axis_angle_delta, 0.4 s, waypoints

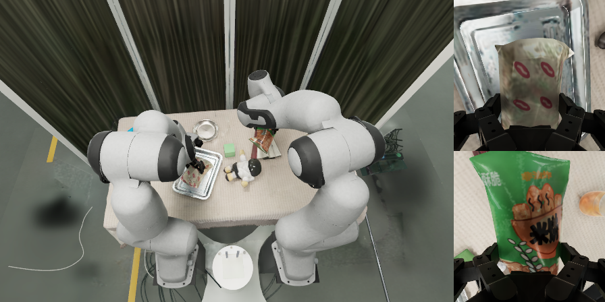R 489 -152 171, -10 -19 -98, -44 -88 21, 78. L 356 185 44, -12 -18 -98, -46 -86 22, 71. Camera -160 25 1168, 48 0 -88, -2 -100 -1

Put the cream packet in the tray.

right position: 0.0 0.0 0.0; rotation: -0.76 -0.41 0.50 0.1; gripper: 7.8
left position: 0.3 0.0 -0.4; rotation: -0.17 -0.75 -0.64 1.1; gripper: 7.1
